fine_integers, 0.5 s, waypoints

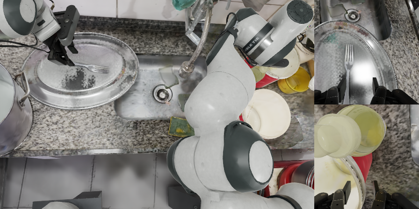R 597 -418 281, 15 -25 -96, 18 96 -22, 45. L 550 275 284, -20 -36 -91, -97 17 15, 50. Camera 181 123 1084, 24 -16 -96, -4 -99 16
59734,-41767,28077,2478,29402,-3510,4491,55016,27456,28427,17950,-20713,1983,5007

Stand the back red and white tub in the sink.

59613,-41572,28266,2462,29410,-3367,4446,55010,27447,28429,17948,-20712,1974,4987
